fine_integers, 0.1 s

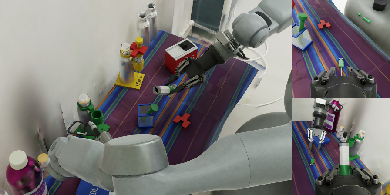R 425 -13 176, 56 62 -55, 82 -52 26, 25. L 420 183 39, -32 -56 -77, -87 49 0, 28. Camera 141 676 1068, 29 -55 -78, -89 -46 0
42482,-1256,17575,-21614,-13906,-13365,2483,42026,18298,3871,12623,-21550,4547,2782

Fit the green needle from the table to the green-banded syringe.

42455,-1257,17559,-21618,-13893,-13351,0,41502,17355,2685,12483,-21596,4638,2892
